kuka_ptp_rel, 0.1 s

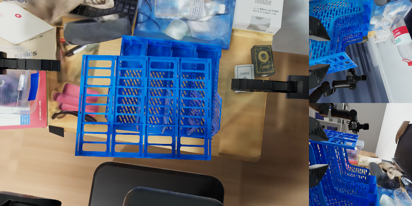R joints -32 -57 20 -85 -130 83 5, 392 -144 262, -2 96 -28, 21 -27 -94, 49. L joints 9 79 14 -89 99 74 -55, 369 312 273, 17 -96 -24, -21 -28 94, 49. Camera 169 30 1070, 18 3 -98, 15 -99 0

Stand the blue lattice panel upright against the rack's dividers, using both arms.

R: PTP_REL {A1 -3.87, A2 2.49, A3 4.36, A4 5.11, A5 2.96, A6 2.64, A7 6.33}
R: GRIP(47.9)
L: PTP_REL {A1 -8.67, A2 -4.86, A3 -5.62, A4 3.65, A5 -3.64, A6 6.03, A7 -2.56}
L: GRIP(48.3)
